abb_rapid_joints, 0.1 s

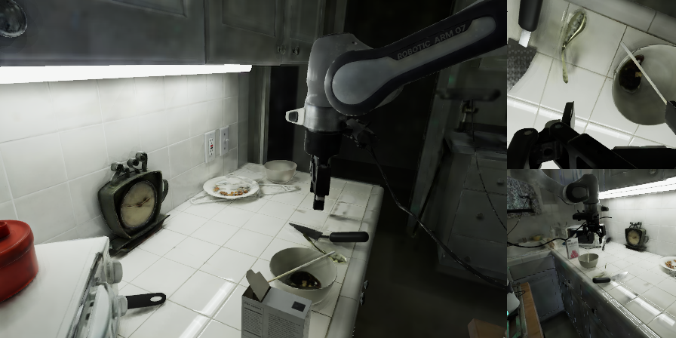R joints -8 -2 -2 -119 -1 118 -30, 534 -100 187, 0 0 -100, -36 93 0, 87. Camera 382 536 492, 42 -84 -34, -89 -45 2
MoveAbsJ [-8.0,-1.8,-2.4,-118.6,-0.6,118.0,-30.5], vmax, fine, tool0;
g_MoveTo 87.2;

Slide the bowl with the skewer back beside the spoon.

Stop;
